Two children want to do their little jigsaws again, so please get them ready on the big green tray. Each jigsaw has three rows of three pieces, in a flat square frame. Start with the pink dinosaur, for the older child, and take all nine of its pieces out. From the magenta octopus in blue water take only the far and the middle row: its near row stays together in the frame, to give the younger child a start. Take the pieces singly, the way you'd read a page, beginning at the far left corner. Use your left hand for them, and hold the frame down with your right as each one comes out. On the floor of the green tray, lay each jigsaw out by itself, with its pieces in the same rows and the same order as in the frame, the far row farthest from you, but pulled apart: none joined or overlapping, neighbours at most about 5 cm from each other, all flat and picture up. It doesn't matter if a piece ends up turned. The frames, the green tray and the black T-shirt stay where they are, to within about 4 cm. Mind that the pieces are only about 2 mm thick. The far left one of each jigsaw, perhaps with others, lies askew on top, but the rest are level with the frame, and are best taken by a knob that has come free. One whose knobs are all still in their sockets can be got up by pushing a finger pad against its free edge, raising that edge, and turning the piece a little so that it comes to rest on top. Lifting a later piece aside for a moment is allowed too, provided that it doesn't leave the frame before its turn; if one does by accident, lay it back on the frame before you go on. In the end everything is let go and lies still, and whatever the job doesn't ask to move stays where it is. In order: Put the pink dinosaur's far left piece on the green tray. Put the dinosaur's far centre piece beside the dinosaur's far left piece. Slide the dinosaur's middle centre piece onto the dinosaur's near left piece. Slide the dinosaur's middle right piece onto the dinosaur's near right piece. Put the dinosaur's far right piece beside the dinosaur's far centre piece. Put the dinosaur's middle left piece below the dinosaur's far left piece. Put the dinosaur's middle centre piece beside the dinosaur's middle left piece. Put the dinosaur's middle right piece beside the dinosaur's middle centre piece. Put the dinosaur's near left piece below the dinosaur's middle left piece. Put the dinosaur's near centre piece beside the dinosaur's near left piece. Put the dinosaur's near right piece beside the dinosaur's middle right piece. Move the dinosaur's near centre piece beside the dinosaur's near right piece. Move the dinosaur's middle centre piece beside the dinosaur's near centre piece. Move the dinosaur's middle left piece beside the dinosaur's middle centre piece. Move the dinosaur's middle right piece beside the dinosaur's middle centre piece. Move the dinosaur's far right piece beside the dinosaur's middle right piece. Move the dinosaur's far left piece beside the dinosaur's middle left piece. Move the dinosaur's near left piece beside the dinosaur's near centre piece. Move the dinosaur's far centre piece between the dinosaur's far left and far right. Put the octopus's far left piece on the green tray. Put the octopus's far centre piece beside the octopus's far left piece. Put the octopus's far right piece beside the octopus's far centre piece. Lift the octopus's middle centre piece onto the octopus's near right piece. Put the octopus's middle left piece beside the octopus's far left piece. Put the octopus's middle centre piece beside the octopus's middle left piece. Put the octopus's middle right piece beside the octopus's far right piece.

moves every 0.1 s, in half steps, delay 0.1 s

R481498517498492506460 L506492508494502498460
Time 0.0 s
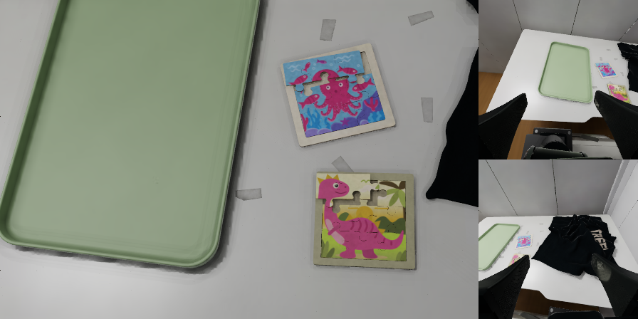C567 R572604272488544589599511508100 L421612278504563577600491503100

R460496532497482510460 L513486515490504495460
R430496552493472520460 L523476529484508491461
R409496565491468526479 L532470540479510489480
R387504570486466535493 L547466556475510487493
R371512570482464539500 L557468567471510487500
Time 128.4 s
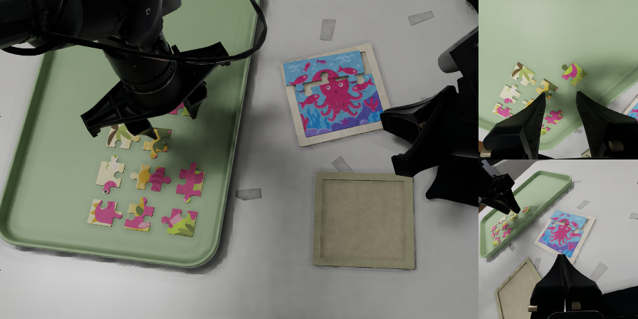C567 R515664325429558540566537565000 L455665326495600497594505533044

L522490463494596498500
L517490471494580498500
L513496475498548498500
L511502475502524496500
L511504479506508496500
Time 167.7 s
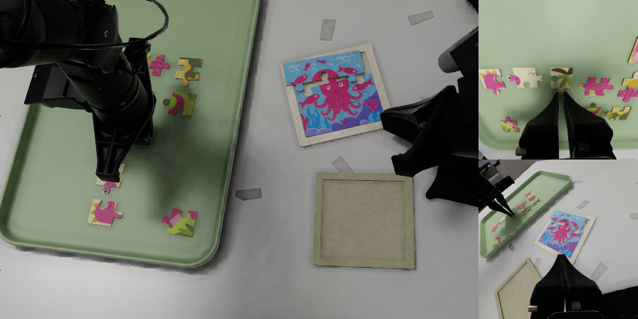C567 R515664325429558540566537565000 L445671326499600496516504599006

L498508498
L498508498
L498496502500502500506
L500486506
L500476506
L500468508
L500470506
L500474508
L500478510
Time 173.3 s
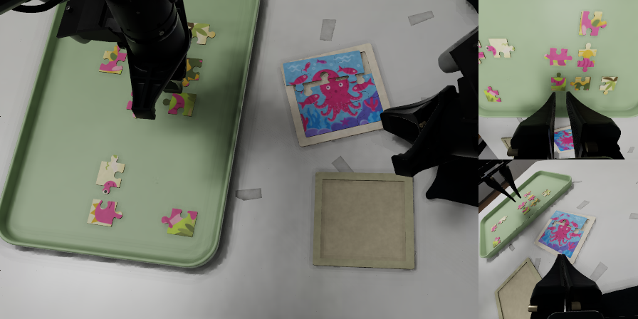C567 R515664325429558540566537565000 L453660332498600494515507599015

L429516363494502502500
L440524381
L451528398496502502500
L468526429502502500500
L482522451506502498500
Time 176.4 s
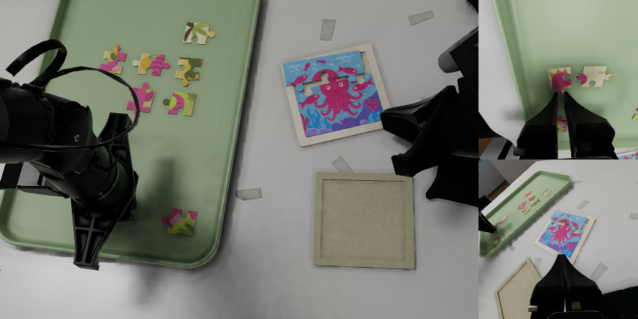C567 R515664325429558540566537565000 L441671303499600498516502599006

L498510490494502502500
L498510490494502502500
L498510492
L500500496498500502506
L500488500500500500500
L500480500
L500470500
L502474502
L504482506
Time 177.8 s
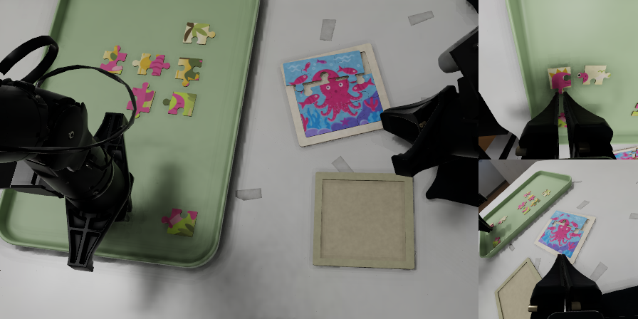C567 R515664325429558540566537565000 L441668302499600497516503599006

L502494506
L502498504
hold
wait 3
L501488514
L499478526500502500500
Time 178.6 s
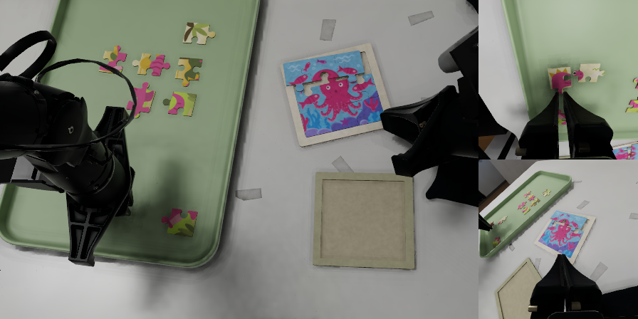C567 R515664325429558540566537565000 L442667304499600498516503599006

L499468558500504500500
L498464582
L500468612498504502500
L498476624496504502500
L497488634496504502500
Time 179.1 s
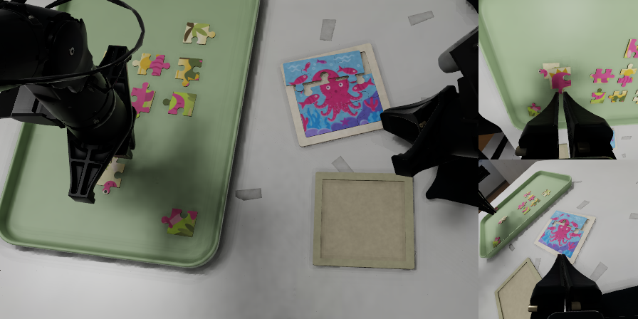C567 R515664325429558540566537565000 L444659323500600499519501598006

L495496636496506502500
L495508636496506502500
L495518636494506502500
L494534620494504502500
L493544604496504502500
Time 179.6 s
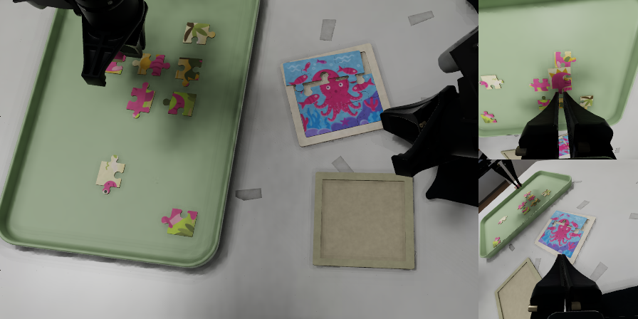C567 R515664325429558540566537565000 L445660354499600499523501597006

L491548569
L490548541496504500500
L489540519
L490532508
L492520502
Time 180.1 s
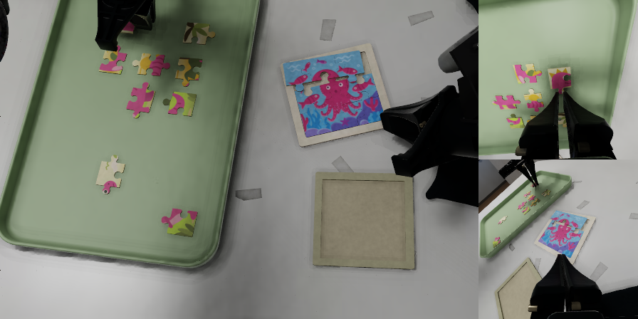C567 R515664325429558540566537565000 L444668363499600497526503597006

L494512502
L494508504
L492506504
L492506504
L494506502
L496504502
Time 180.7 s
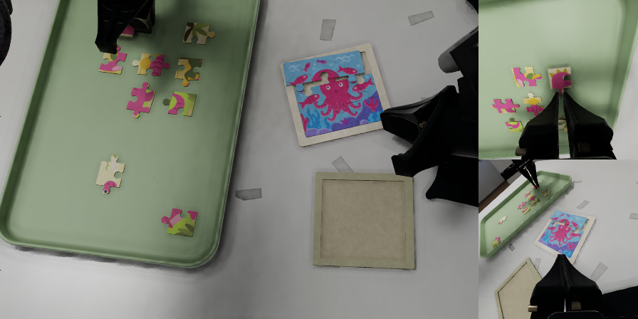C567 R515664325429558540566537565000 L444669363499600496525504597006

hold
hold
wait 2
L500500500500500500514
L500502500500500500509
hold
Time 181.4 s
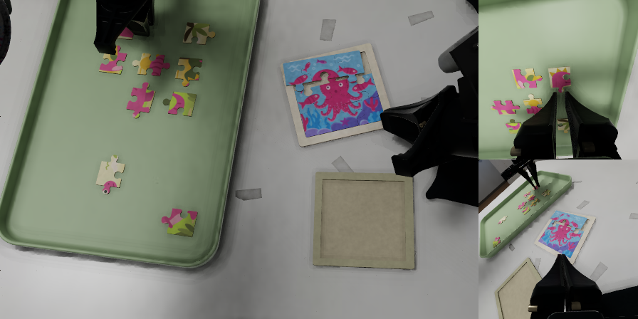C567 R515664325429558540566537565000 L443670363499600496525504597017

hold
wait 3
L502484494
L501468488
L508452456500496500530
L510438425500496500530
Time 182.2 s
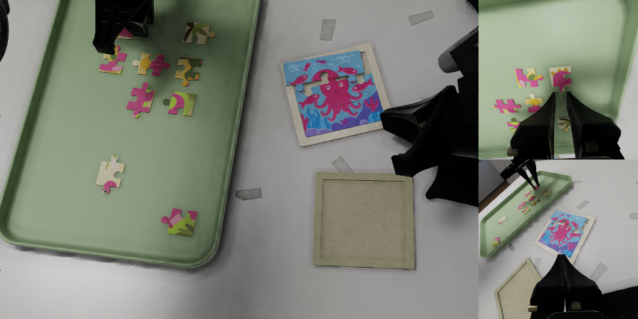C567 R515664325429558540566537565000 L443667361499600496525504597029

L518448387502494500515
L527460364
L529480350500494502500
L528492346496494504500
L526506347496494504500
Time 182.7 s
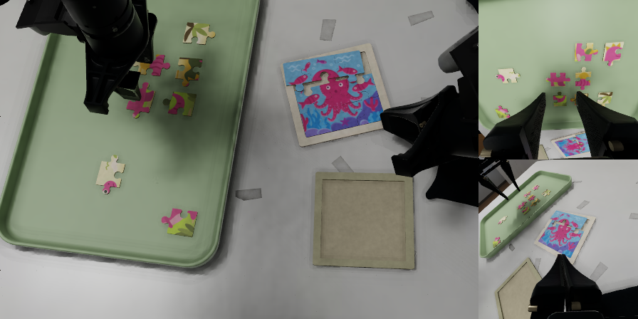C567 R515664325429558540566537565000 L447659333498600494521507597044

L524514347496494504500
L521520367496496504500
L518524387
L514524421504496500500
L509520445508496498500
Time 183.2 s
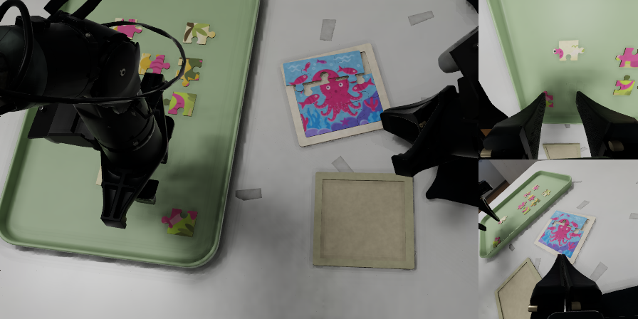C567 R515664325429558540566537565000 L451664306495599491519510598044

L508516468510498496500
L505512480512500493500
L503506490508500496500
L502502494
L502498494
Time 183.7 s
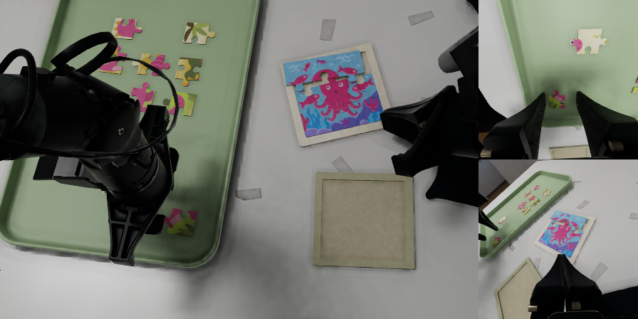C567 R515664325429558540566537565000 L452666303499600497518503598044

L500498492
L500498492
L500498492
L500498494
L498500496
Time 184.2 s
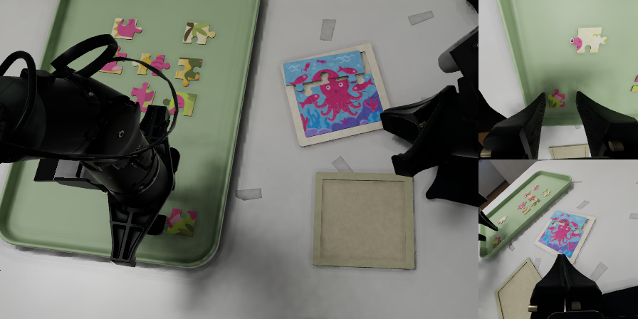C567 R515664325429558540566537565000 L453666302499600497518503598044

L498500498
hold
hold
hold
L502506498500500500471
L504512496500500500471
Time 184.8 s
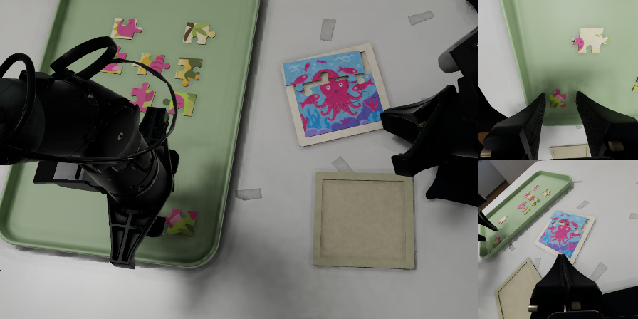C567 R515664325429558540566537565000 L452666302499600497518503598030

L502518494500500500485
L502520494
L500524494
L500526496
L496526494496500502500
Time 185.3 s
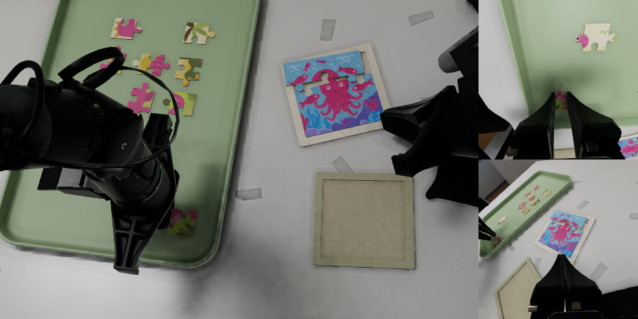C567 R515664325429558540566537565000 L453669301499600497518503598016

L494524490494500504500
L494516490496500504500
L496512492
L496510494496500502490
L496510494496500502490
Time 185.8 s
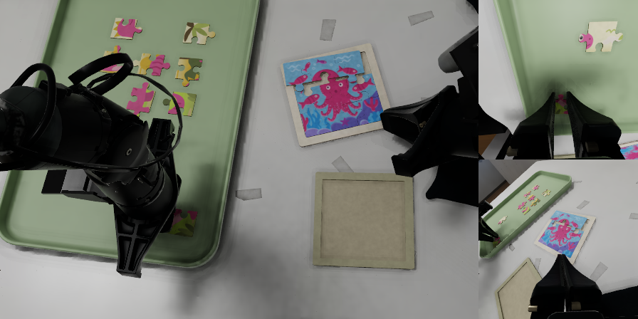C567 R515664325429558540566537565000 L453671301499600498518502598008

L494510490
L494510490
L496510492
L496510492
L498500496498500502506
L500490500500500500500
L500480500
L500470500
L500472500
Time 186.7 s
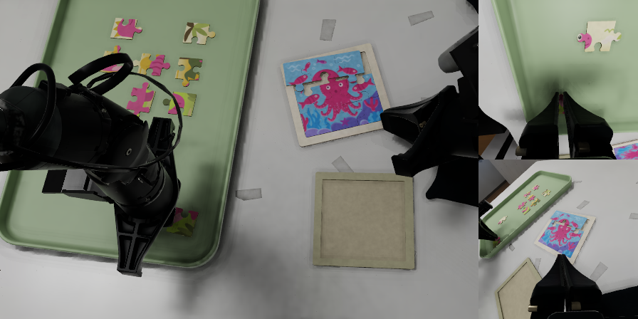C567 R515664325429558540566537565000 L452670300498600497518504598006

L504478506
L506484510
L507486512
L507486512
L507486512
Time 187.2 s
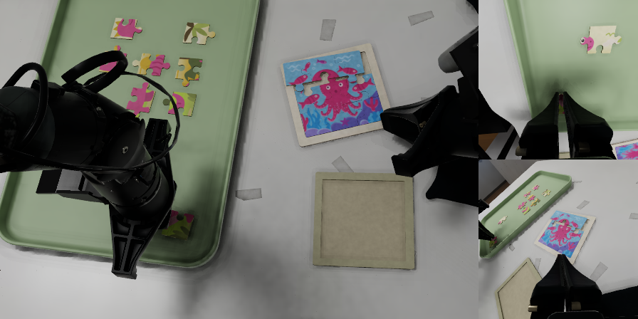C567 R515664325429558540566537565000 L452669300498600496518504598006

L506488510
L504492508
L502496504
hold
hold
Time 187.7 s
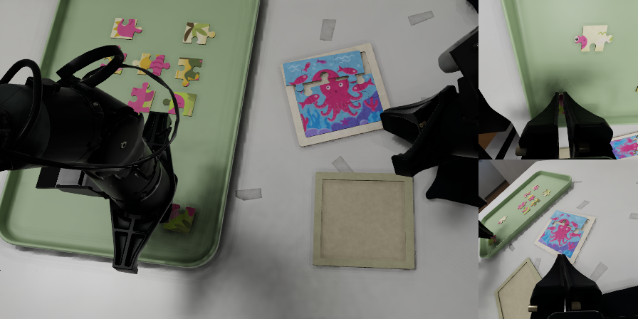C567 R515664325429558540566537565000 L453667301498600498518503598006

hold
L493488510
L487474523
L468464550
L453460570
L437468595
L427474610
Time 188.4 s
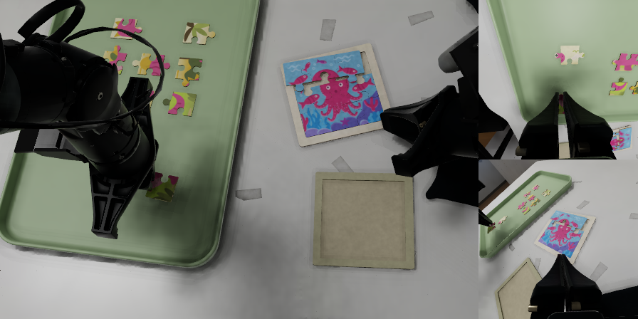C567 R515664325429558540566537565000 L446660313499600499518501598006

L422494616
L420510616
L429532602
L438548587
L459554556496500500500
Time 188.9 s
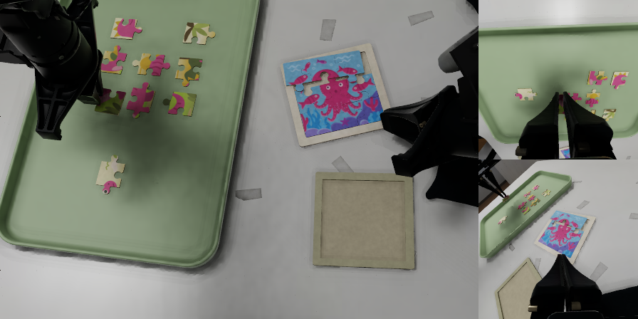C567 R515664325429558540566537565000 L430661338499600499517502598006

L476552533
L491542514
L497534510
L498522508
L498514508
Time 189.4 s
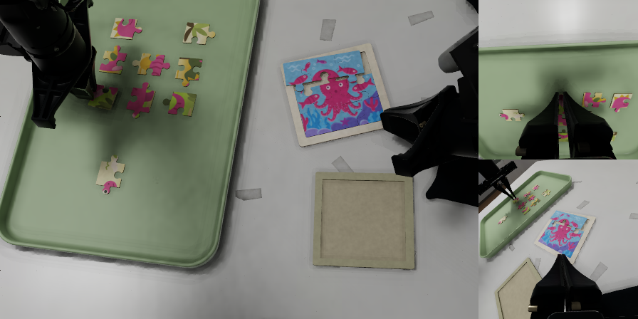C567 R515664325429558540566537565000 L427668340498600495518505598006

L500510508
L500510506
L500510506
L500508506
L500508504
L498504502
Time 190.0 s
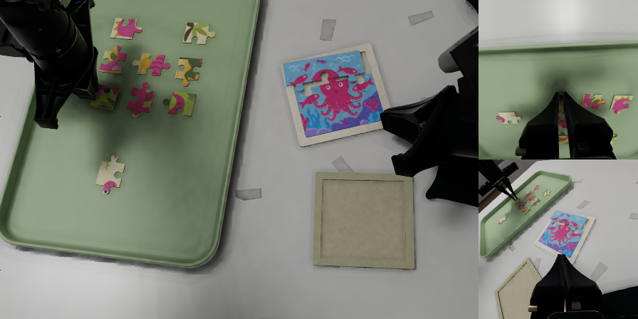C567 R515664325429558540566537565000 L428669341498600496518504598006

hold
hold
hold
hold
L500500500500500500514
L500500500500500500509
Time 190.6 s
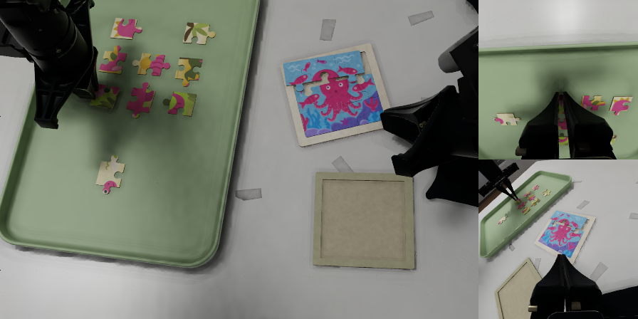C567 R515664325429558540566537565000 L427670341499600496518504598012

hold
hold
hold
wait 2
L500490498500516500500
L502480498500534500500
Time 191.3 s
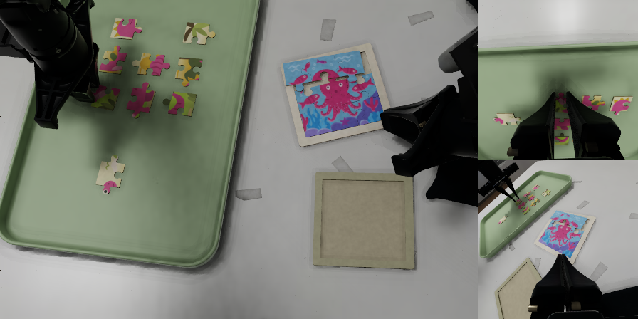C567 R515664325429558540566537565000 L427670341499600496520504598015

L503460486500562500500
L505442476500584500500
L507444444498598500500
L510456415496602500500
L515478397492604500500
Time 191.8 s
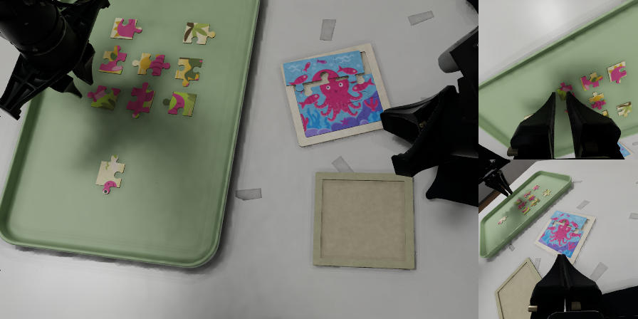C567 R515664325429558540566537565000 L427661336498600499568502573015

L519492395490604500500
L521510399490606500500
L521520403492606498500
L520526421494594498500
L517528437496582498500
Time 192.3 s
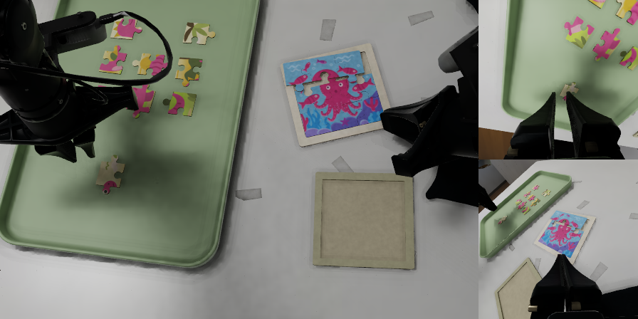C567 R515664325429558540566537565000 L430663315497600492599504509015

L514524459502556498500
L511518471508538498500
L507512484512520497500
L505508490514510497500
L504504494510506500500
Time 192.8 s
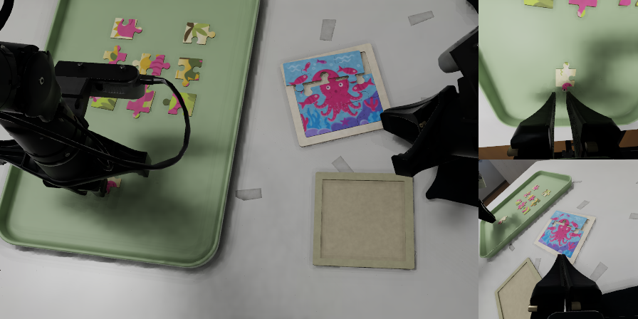C567 R515664325429558540566537565000 L432667310498600496599502485015

L504500496506504500500
L502498496
L500496496
L500496494
L500496494
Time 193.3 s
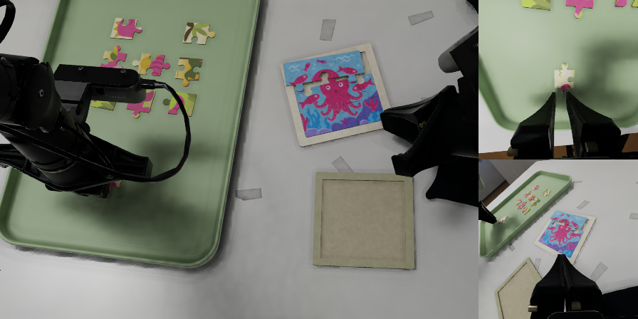C567 R515664325429558540566537565000 L432668310498600499599502484015

L500498494
hold
hold
hold
hold
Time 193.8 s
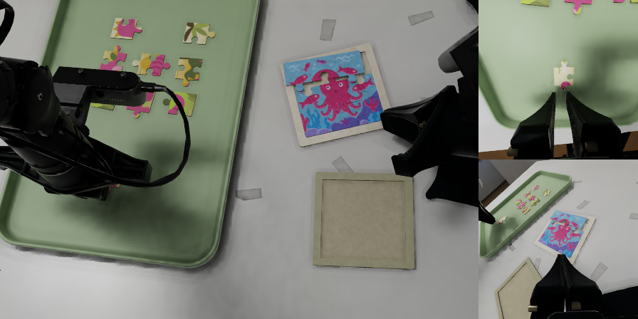C567 R515664325429558540566537565000 L432667309498600499599502483015

hold
L504504498
L506508496
L506512494
L506514494
L502518494
L500520494
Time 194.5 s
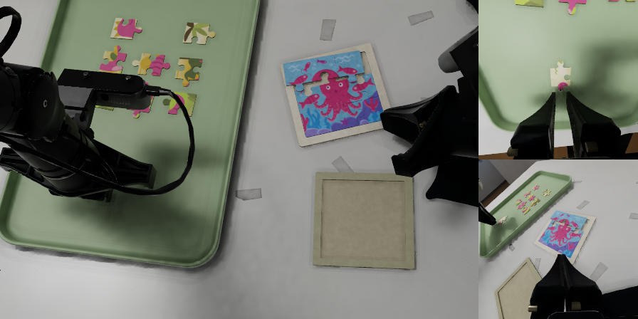C567 R515664325429558540566537565000 L433669309498600500598502482015

L498522492494498502500
L497522488492498502500
L497516488492498502500
L498510494
L500510494496498500491
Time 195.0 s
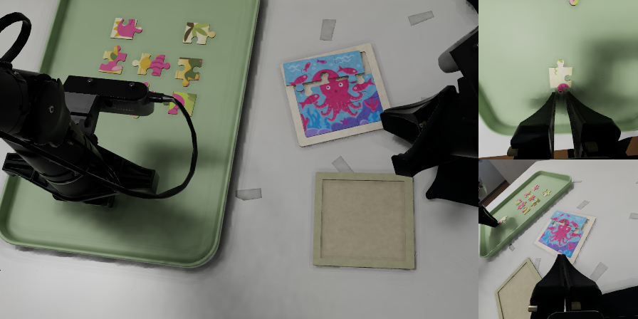C567 R515664325429558540566537565000 L433671308498600499598502482015

L500510494496498500491
L498510494
L498510494
L498510494
L498508494
L498498498498498500506
L498488504500498500500
L498480502
L500470504
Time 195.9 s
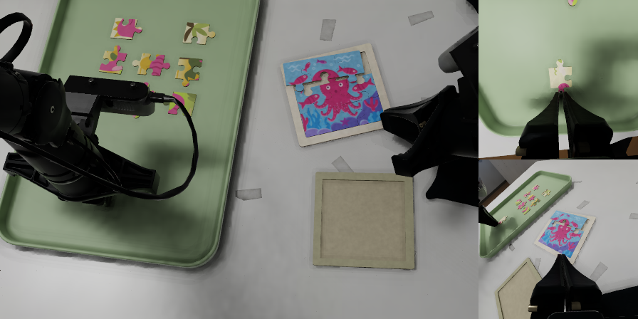C567 R515664325429558540566537565000 L433670308498600499598502482006

L500472506
L500480508
L500486508
L500488508
L500488508
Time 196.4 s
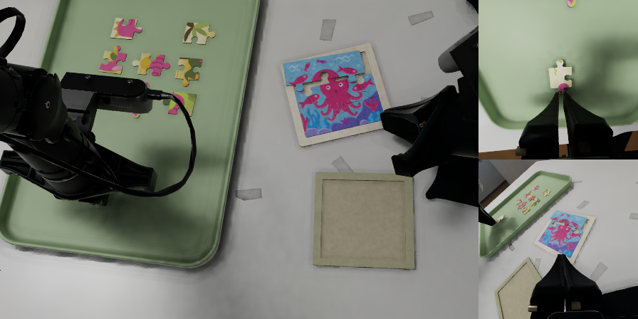C567 R515664325429558540566537565000 L433668308497600498598502482006

L500488508
L500492508
L500496504
hold
hold
